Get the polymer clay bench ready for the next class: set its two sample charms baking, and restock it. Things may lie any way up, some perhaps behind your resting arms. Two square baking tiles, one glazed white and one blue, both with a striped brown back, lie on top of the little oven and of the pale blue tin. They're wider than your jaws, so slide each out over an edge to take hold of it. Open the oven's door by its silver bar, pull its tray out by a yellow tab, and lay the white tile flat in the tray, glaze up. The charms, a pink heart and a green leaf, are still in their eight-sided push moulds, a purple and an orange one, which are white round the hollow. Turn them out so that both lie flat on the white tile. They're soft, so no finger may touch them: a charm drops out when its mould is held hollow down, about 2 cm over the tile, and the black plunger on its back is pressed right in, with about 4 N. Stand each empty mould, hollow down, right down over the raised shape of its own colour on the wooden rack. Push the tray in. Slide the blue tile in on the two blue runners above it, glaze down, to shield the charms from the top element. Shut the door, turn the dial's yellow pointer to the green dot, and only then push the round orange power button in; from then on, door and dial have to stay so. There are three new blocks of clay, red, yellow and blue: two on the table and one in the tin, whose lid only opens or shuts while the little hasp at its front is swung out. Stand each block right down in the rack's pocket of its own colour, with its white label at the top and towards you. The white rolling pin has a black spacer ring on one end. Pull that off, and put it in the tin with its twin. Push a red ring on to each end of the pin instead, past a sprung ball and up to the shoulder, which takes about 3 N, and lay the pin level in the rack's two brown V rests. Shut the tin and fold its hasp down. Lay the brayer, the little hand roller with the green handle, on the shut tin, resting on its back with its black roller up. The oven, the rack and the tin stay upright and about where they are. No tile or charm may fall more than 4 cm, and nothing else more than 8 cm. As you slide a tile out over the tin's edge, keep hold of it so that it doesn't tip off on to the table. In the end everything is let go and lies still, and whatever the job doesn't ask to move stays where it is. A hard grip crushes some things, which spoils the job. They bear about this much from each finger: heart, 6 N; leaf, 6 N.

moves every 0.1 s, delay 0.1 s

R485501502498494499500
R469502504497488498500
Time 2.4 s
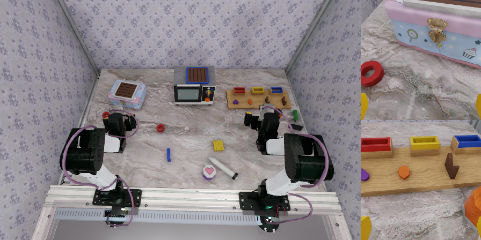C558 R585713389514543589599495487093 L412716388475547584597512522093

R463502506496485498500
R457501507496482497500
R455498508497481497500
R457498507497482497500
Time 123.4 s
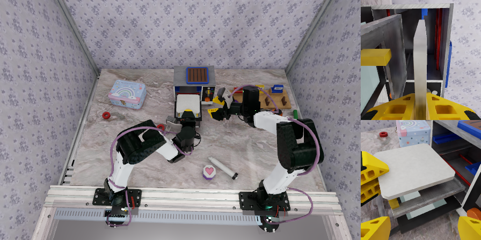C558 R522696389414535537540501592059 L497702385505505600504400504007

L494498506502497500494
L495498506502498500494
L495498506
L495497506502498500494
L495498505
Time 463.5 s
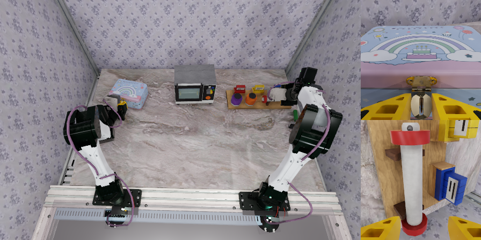C558 R614707411504583556499444583042 L412714409524525594597503475017

L495506492502498500490
L494506491502498500490
L494505492502498500490
L494503492502498500490
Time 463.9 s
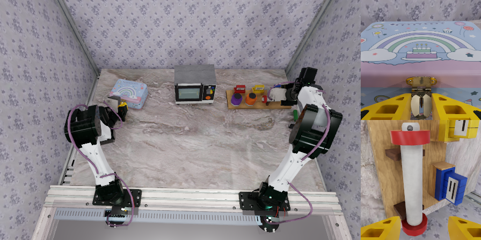C558 R614707411504583556499444583042 L412716409524525594597503475017

L495501492502498500490
L495500492
L495500492
L495500492
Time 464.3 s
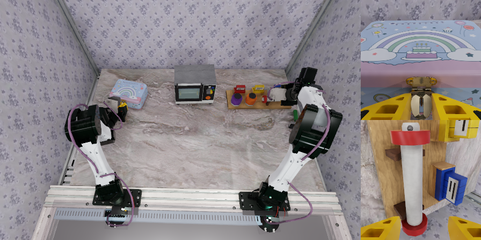C558 R614707411504583556499444583042 L412716409523524594597503475017

L495500492
L496500494
L498500497
hold
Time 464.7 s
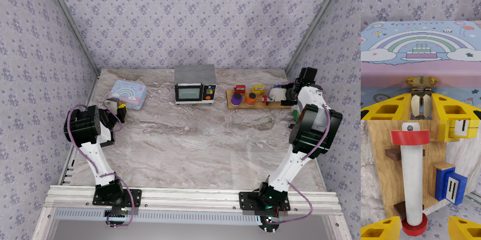C558 R614707411504583556499444583042 L411716407522523595597503476017

hold
L501500499500500500514
L502500499500501500500
L502500494499502500509
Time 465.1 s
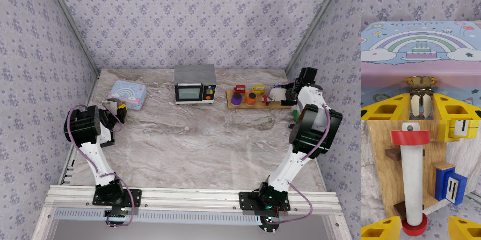C558 R614707411504583556499444583042 L411716406522523595597503476029

L501499491
L500499486497502501504
L499495485497501502505
L497488485491500505500
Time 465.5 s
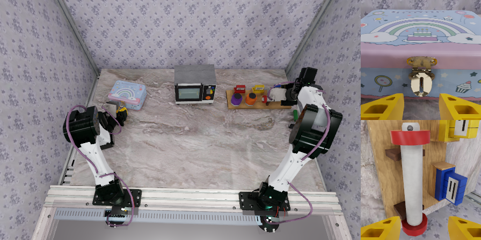C558 R614707411504583556499444583042 L410718402521528594597502477033

L495483485486499506500
L497473489484500505500
L499472491482500503500
L499486494484500501500
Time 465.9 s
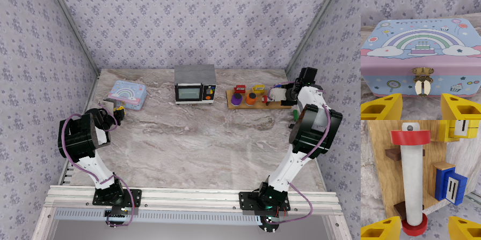C558 R614707411504583556499444583042 L409706400520535591597506477033

L499497496487500500500
L500508494489500499500
L500506496492500500500
L499498500497500501500
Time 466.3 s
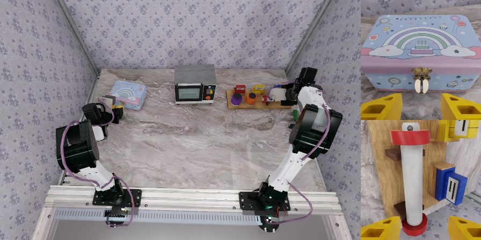C558 R614707411504583556499444583042 L409709398520544587597502476033

L499494502
L498492503
L499491503
L499493502
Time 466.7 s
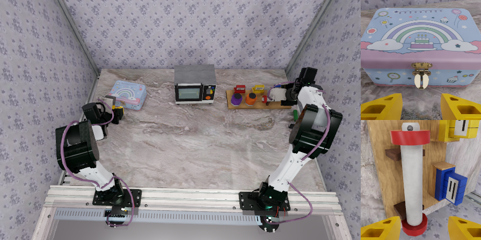C558 R614707411504583556499444583042 L409708399520545587597503476033

L500496501
hold
hold
hold
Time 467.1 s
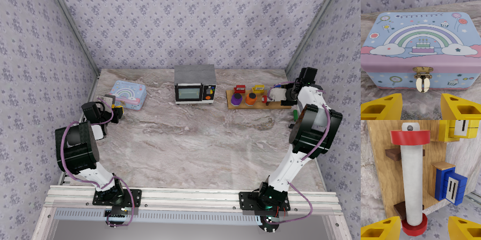C558 R614707411504583556499444583042 L409707399520545587597503476033

hold
L501499505500499500490
L501499510500498499490
L503500514499498499484
L504504515498499498489
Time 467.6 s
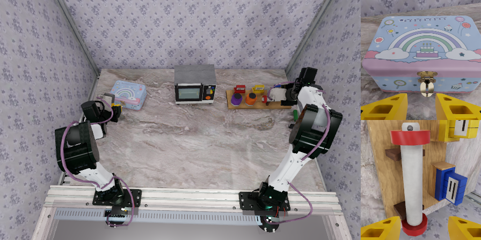C558 R614707411504583556499444583042 L407705401517543589597506478018

L508507515498501498487
L508511515498501498492
L508518509498502498500
L507523505499502498500
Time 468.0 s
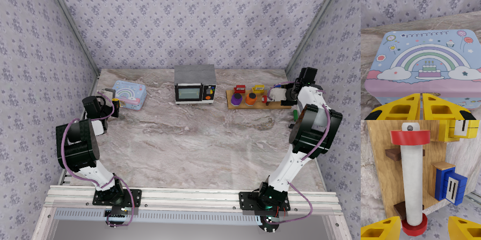C558 R614707411504583556499444583042 L409703405518542589597507477001

L505527502
L505527501
L506527499
L506527496
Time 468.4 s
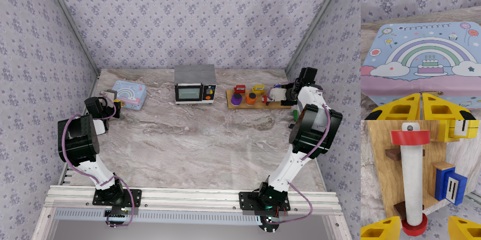C558 R614707411504583556499444583042 L409708407518542589597507477001

L506526496499501498500
L506525496
L506523496498501498507
L506522496498500497507
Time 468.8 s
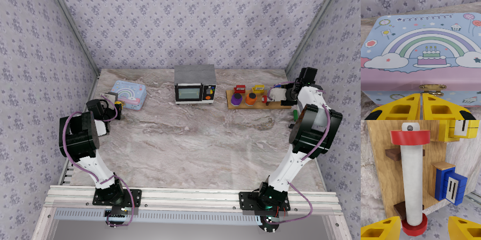C558 R614707411504583556499444583042 L408712407518542589597507477003

L507521496497500497508
L507521497497500497505
L507521498497500497500
L507520500497500497500
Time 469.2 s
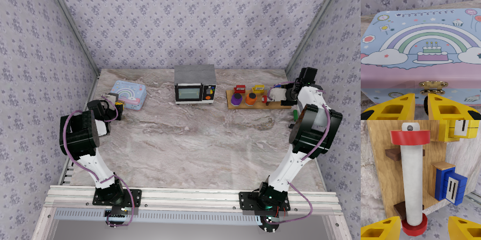C558 R614707411504583556499444583042 L409714407518543589597506477011

L507518502498500497500
L507515504
L508513505
L508511507500501498500
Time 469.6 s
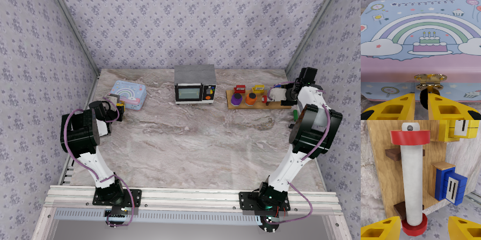C558 R614707411504583556499444583042 L410717407519545587597505477011

L507508506
L505508505
L505508503
L505508503
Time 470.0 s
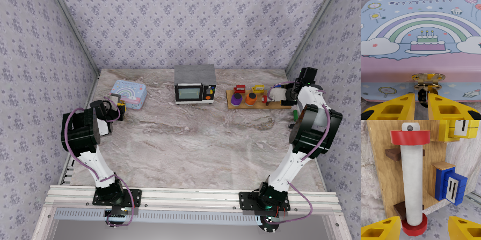C558 R614707411504583556499444583042 L410717408519545587597505476011

L505508503
L505508503
L504507502
L502505501
hold
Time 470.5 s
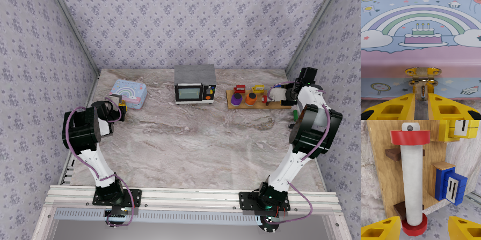C558 R614707411504583556499444583042 L411719409520545587597503476011

hold
hold
hold
hold
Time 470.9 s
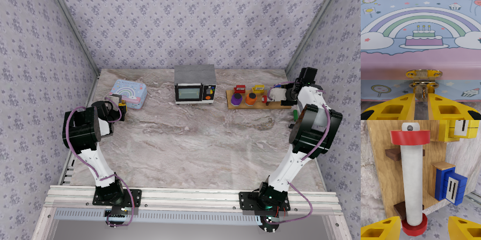C558 R614707411504583556499444583042 L411719409520544588597504476011

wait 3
L498497491
L495494484500498500500
L496494483
L496489480501498501509
L493484483502497501509
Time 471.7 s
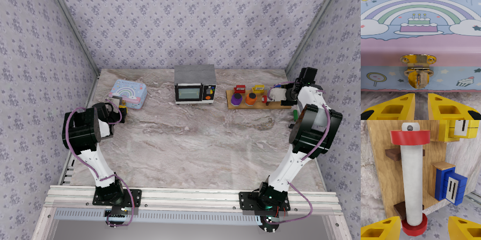C558 R614707411504583556499444583042 L412720406520545587597503476015

L493483482503497501505
L493486483502497501500
L494489484
L494489486
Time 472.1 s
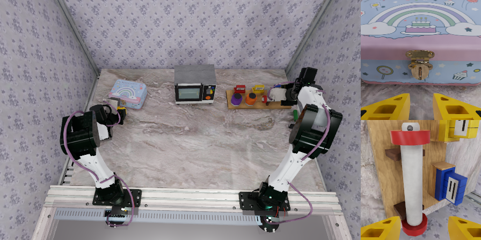C558 R614707411504583556499444583042 L410717402518544588598503478019

L495490486501498501500
L496491485
L497493485501498501500
L496495488
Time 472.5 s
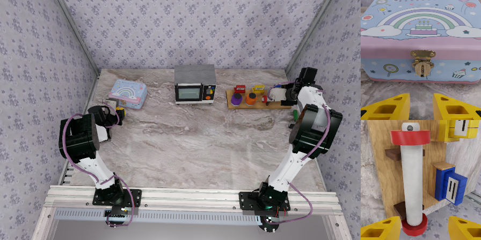C558 R614707411504583556499444583042 L409715400517543589598504480019

L497496490
L496494493
L496494494
L496494494
L496494494
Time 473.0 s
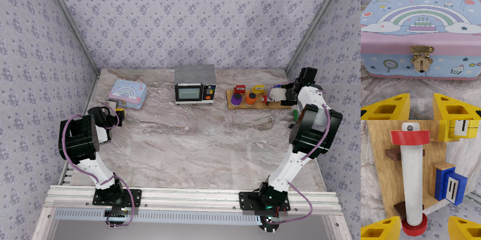C558 R614707411504583556499444583042 L409715399516543589598504480019

L497494495
L498495497
L499498499
hold
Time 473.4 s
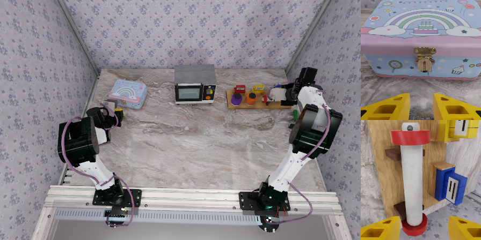C558 R614707411504583556499444583042 L409713398515542589598505481019

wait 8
L504505503498502499500
L506508507497504499500
L506508507497504499500
L507509511497504499495
L508510513496505498495
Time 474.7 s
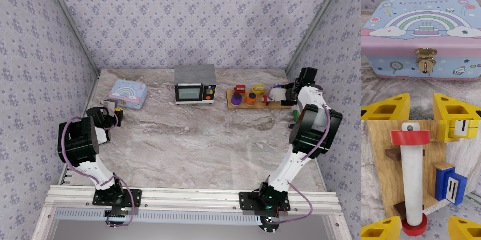C558 R614707411504583556499444583042 L408714399515542589598506481016

L508511513496505498500
L508510513497504498500
L509510513497504498500
L510509513497504498500
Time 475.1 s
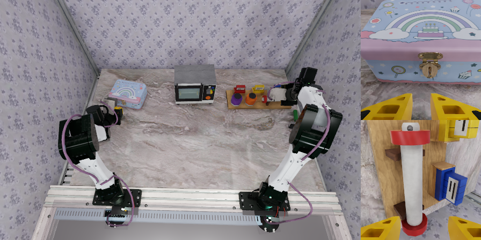C558 R614707411504583556499444583042 L408715401516543589598506480015

L508507514498504498500
L508507511498504498500
L507508508497503498500
L508508506497503498500
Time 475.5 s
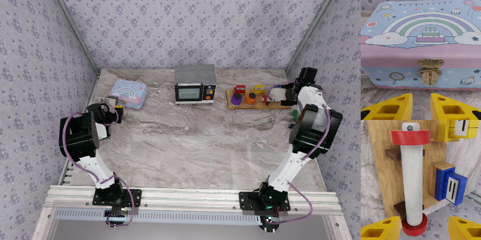C558 R614707411504583556499444583042 L408715403516543589598506479015

L508507505497503498500
L508507506498503498500
L508507506498503498500
L507506504498503498500
L505504501498502498500
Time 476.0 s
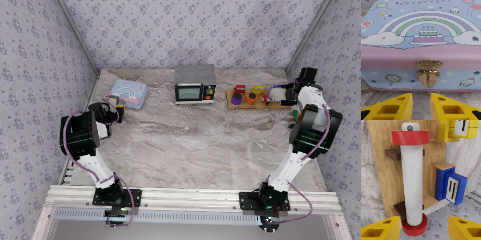C558 R614707411504583556499444583042 L410716405518544588597505478015

L503502500
L502501500
L502501500
L501500503501500500500
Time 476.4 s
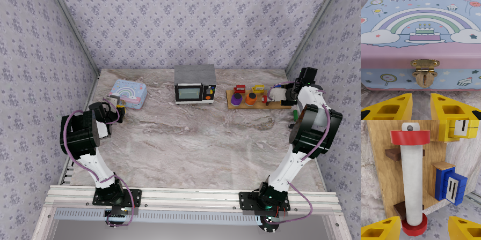C558 R614707411504583556499444583042 L410717405519545587597504477015

L499500505502499500500
L499500507
L498499507
L498497508503498500500
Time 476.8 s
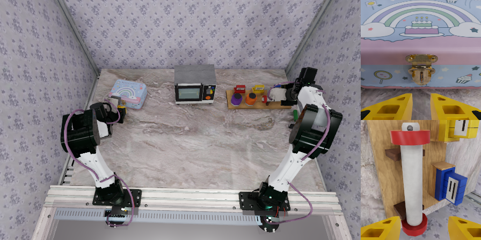C558 R614707411504583556499444583042 L411719405520547586597503476015

L498496509503498501500
L497495510503498501500
L496495510503497501500
L496496509503497501500
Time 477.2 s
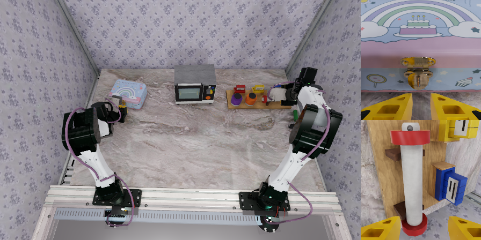C558 R614707411504583556499444583042 L412720407521546586597502475015

L496498508503497501500
L497498509503497501500
L497496510503498501500
L496493509504498502500
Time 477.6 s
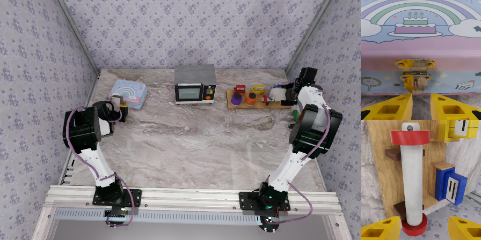C558 R614707411504583556499444583042 L413721408523547585596501474015

L495492507504497502500
L495494504503497502500
L495494504503497502500
L494494504503497502500
L494494503503497502500
L494494503503497501500
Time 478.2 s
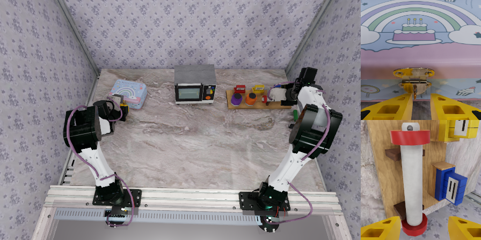C558 R614707411504583556499444583042 L413721409522547586597502474015

L496494503503498501500
L497495502503498501500
L498497501
L499498501
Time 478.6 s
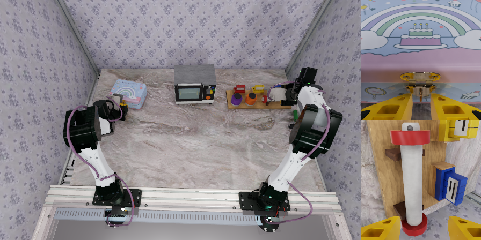C558 R614707411504583556499444583042 L412719410520545587597504476015

hold
L501502498
L501502498
L501503498
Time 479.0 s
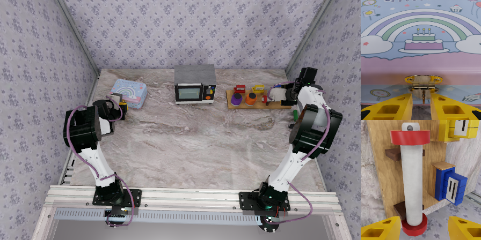C558 R614707411504583556499444583042 L411719411519543588597504477015

L501503498
L501503498
L501503498
L501503498
L498499490
L496496483499498500500
L496494484
L495483486502498501505
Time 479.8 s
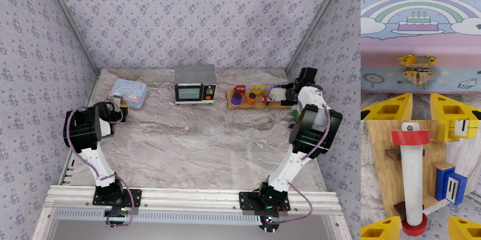C558 R614707411504583556499444583042 L413722406519547586597503477016

L492477489504498501505
L491479488504497501500
L491483489503497501500
L493486490503498501500
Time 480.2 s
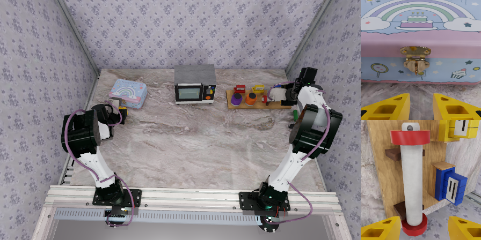C558 R614707411504583556499444583042 L412719403518546587598503478019

L492484491503498501500
L492483492503498501500
L492482492504498501500
L494485493503498501500
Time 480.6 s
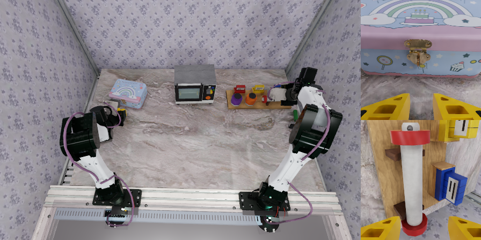C558 R614707411504583556499444583042 L410717400516545588598504480019

L495488495
L495488498
L495488499
L495488499
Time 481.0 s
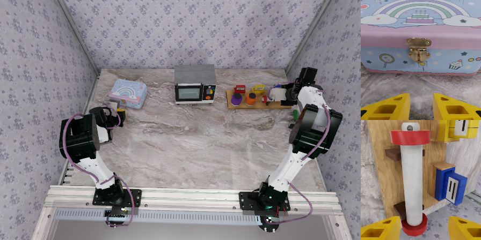C558 R614707411504583556499444583042 L410717399516545588598504480019

L495488499
L496491499
L498497499
L499502498
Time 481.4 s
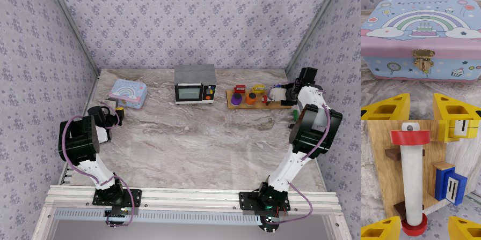C558 R614707411504583556499444583042 L409713400515542590598505481019

L500503498
L500503498
L501503499
L501502499
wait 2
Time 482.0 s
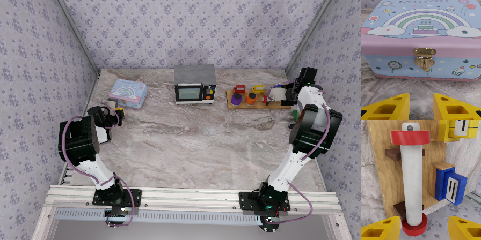C558 R614707411504583556499444583042 L409714399515543589598505482019

hold
hold
hold
R503501497500507504500
R506503494500514507500
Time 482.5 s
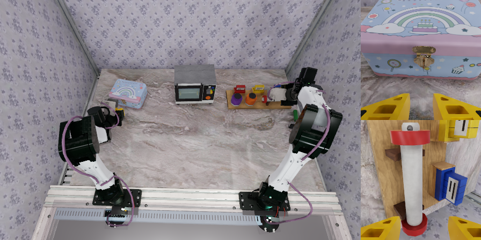C558 R614707411504583556502444583042 L409714399515543589598505482019

R509504492500520510500
R512505489500524512500
R515505487500526512500
R515504486500528512500
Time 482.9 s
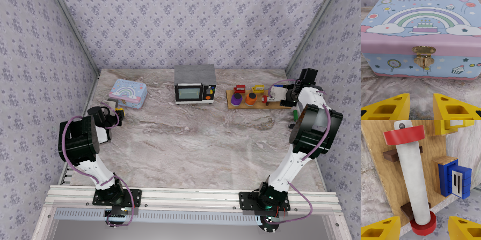C558 R616709409505584554522446581042 L409714399515543589598505482019

R515501486500528512500
R515499487501528512500
R515497487501528511500
R515497486501528511500
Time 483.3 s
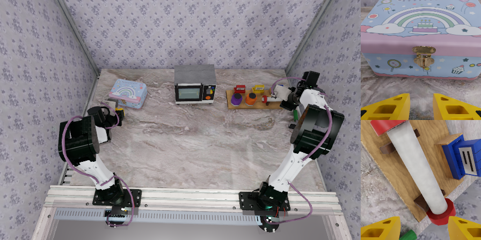C558 R620711406508585552551452572042 L409714399515543589598505482019

R514497485501528511500
R514497484501528512500
R514497484500528512500
R514496484500528511500
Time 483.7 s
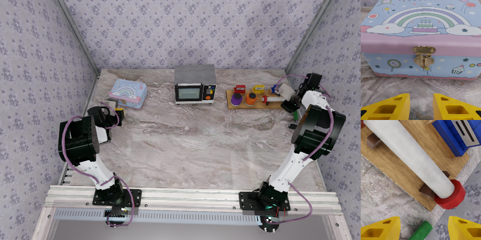C558 R623712404510586550570458558042 L409714399515543589598505482019

R513497483500528512500
R512498482499528512500
R512498480498528512500
R512499480498528512500
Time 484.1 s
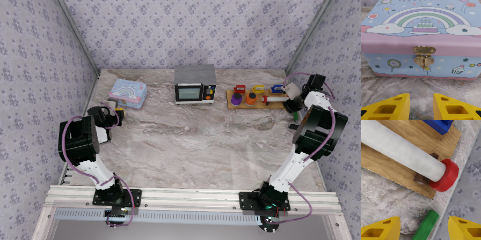C558 R627713402512587548586467538042 L409714399515543589598505482019

R511499480498528513500
R512499481498528513500
R512499482498528513500
R512498483498528512500
